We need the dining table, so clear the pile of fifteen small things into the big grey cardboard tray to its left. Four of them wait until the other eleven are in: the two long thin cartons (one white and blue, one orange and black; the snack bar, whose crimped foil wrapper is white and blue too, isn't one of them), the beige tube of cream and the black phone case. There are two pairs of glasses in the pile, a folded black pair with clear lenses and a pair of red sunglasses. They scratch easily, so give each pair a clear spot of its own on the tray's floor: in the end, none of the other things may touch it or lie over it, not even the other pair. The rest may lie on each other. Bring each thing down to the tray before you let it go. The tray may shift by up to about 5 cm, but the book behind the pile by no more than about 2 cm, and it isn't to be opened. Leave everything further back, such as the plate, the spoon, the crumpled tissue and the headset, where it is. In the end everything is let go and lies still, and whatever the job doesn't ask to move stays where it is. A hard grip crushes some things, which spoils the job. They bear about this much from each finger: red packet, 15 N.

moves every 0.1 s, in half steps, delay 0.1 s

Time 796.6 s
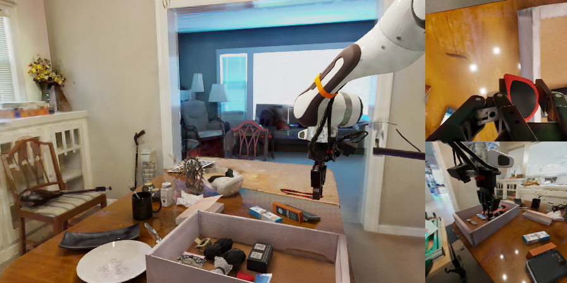C511 R587588460498600490452491413038e609467361

R473504383510490498490
R473502381512490499490
R476504380512490499490
R481502404511492500490
R482518411511492500490
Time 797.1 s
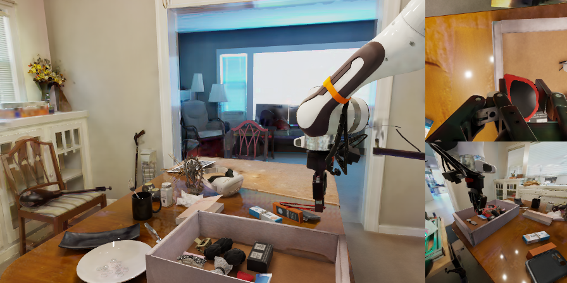C511 R582590442504600492458495410038e615465350

R484536417509492500490
R483552414510492498490
R487544431508494497490
R489556456507496499490
R492568479507498503490
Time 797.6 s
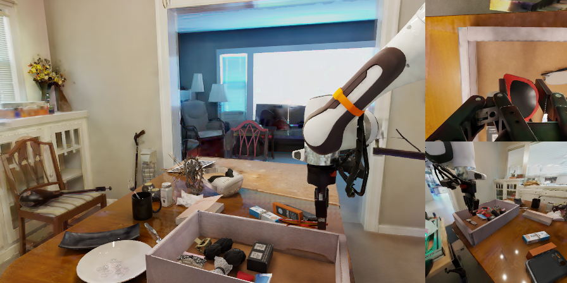C511 R579597430507600495462498407038e618465344

R494586493505500502490
R497578497
R499588497
R498594499
R497598497
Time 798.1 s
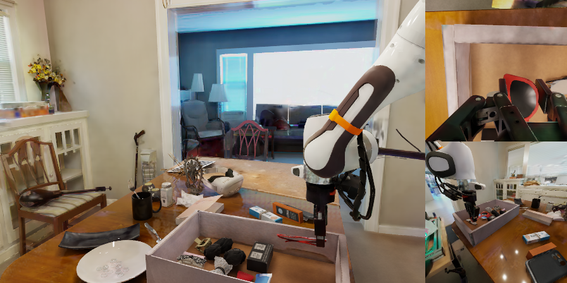C511 R578609428507600497464500407037e613465350

R498582495
R500574496
R501562498
R501554498
R500548500
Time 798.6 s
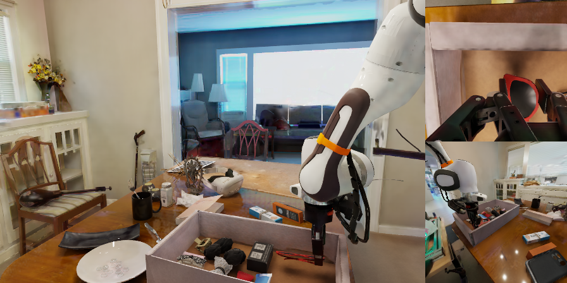C511 R578622428507600497462500407037e603468362

R502540496
R502532495
R501526494
R501524492
R500520491
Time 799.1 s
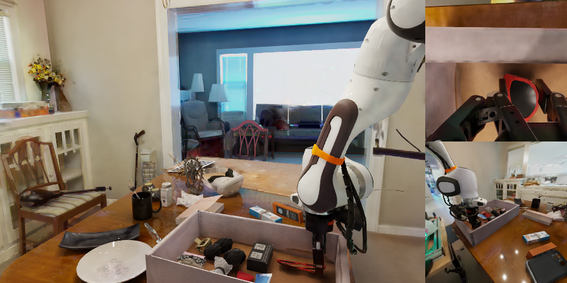C511 R579628427508600497462500407037e599470367

R500518491
R497518492
R497514492
R497512492
R496508494503498503514
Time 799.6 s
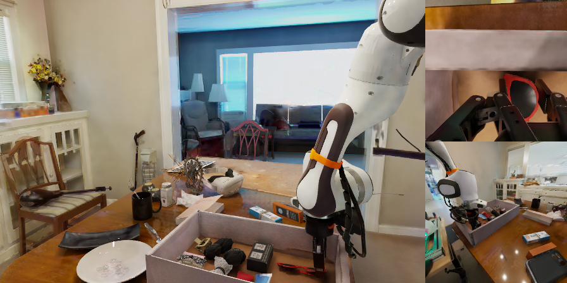C511 R579630427508600497462500407037e597471369

R496506494503500503514
R496504494501500503514
R497504492501500503508
R499504493
R501504494
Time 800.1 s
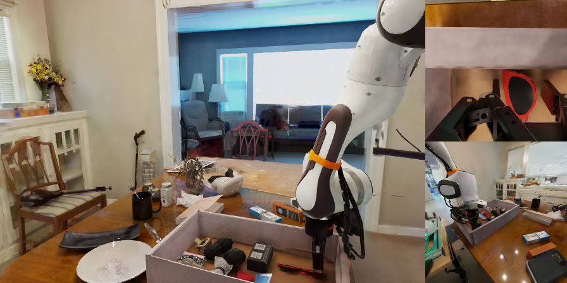C511 R578631427507600497462500407051e596471369

R502502495
R503500497
R504498500
R504498502
hold
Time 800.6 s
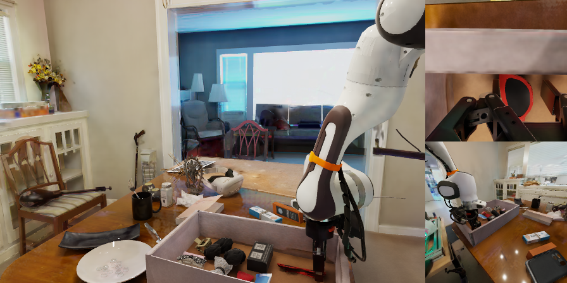C511 R579632426507600498462500407051e596471369

hold
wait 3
R497474501
R496450500
R491412500
R491382496
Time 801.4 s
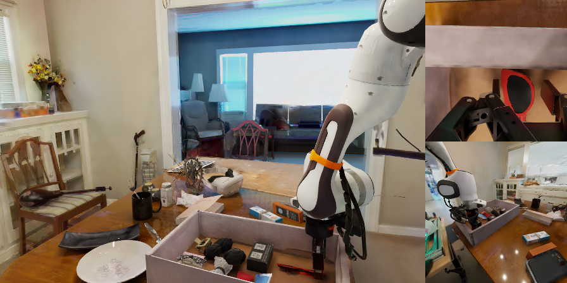C511 R578630427506600498463501407051e598470367

R487352494
R485332494
R482334521500508500513
R480342546500512500513
R480390570499516497510
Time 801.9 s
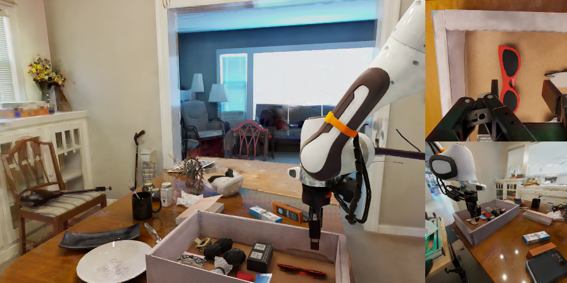C511 R574603430504600499463500407063e612465350

R485436585497520497500
R487476595495522496500
R494502578493520495500
R494512583492520494500
R494514589492520494500
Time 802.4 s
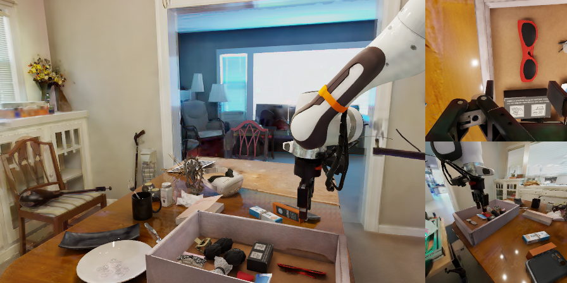C511 R571593442501600501455502411065e613465350

R489510600493522495500
R491508586494518493500
R491508590494518493500
R490510592493520495500
R488508602493522495500
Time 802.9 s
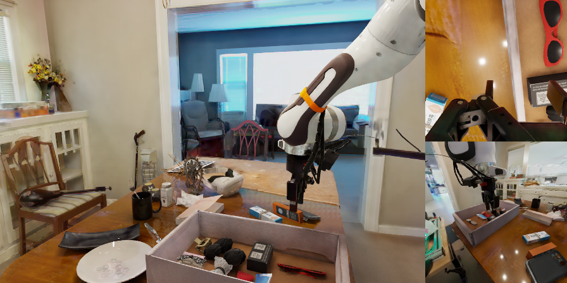C511 R569594457501600501447501415065e605467361

R493508586493518495500
R492510588493518495500
R488510591493520495500
R487508599493522495500
R489508585493518495500
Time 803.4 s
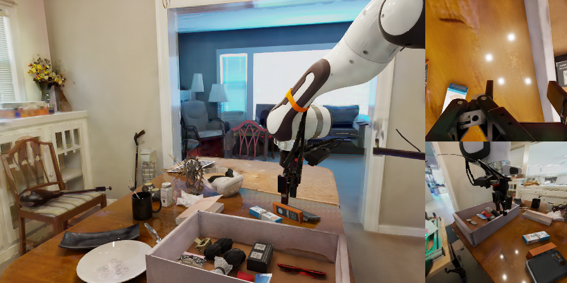C511 R566595472500600501439501421065e598472371

R487514588493518495500
R486520592493520495500
R483522599495522496500
R485520583495518496500
R483526584495518496500
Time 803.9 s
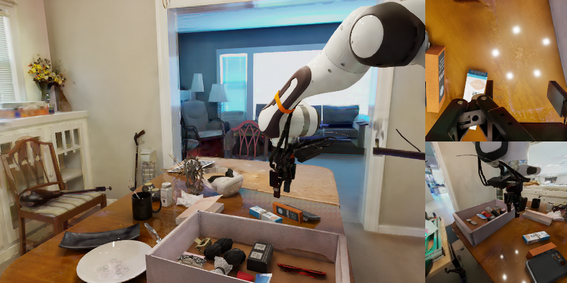C511 R564596487499600501432501427065e591478381

R482532586493518495500
R478536595493520495500
R480532581493518495500
R479536578495516496500
R477536573495516498500
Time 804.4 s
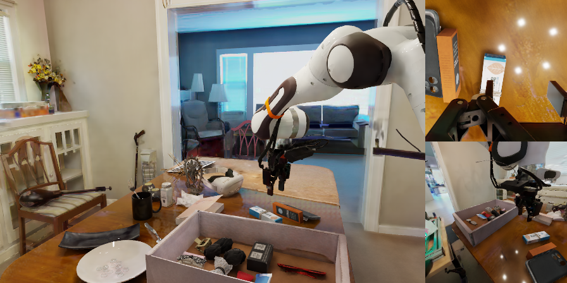C511 R562600501500600502426501433065e586487392

R477534567495516498500
R480530561495514498500
R482528551495512498500
R484522537495510498500
R483518530495508498500
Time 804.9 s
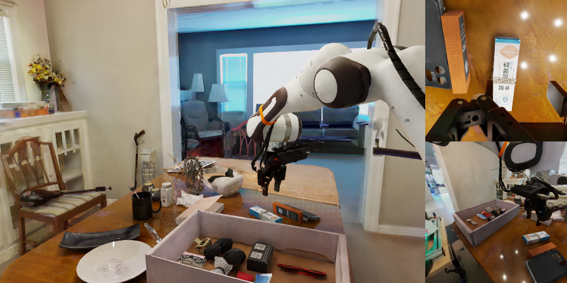C511 R560605512499600502422501438065e583496399

R485516524495508498500
R484514521495508498500
R487514520495508498500
R487514519493508497500
R487516519493506497500
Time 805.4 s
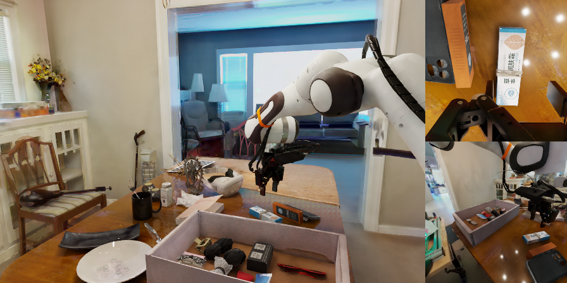C511 R559606516499600502420501440065e583500403

R487514514495506498500
R489512510495506498500
R489510504495504498500
R491508500495504498500
R490508498495504498500
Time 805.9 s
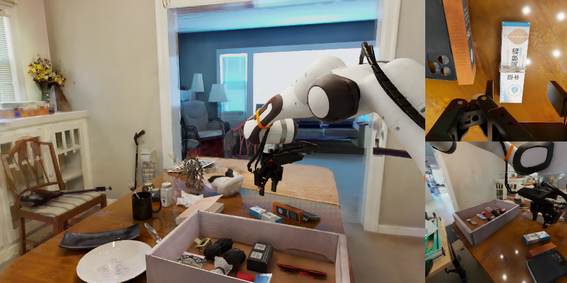C511 R559607518499600502419501441065e582503405

R491506496495504498500
R492506499495504498500
R496506500
R499504502
hold
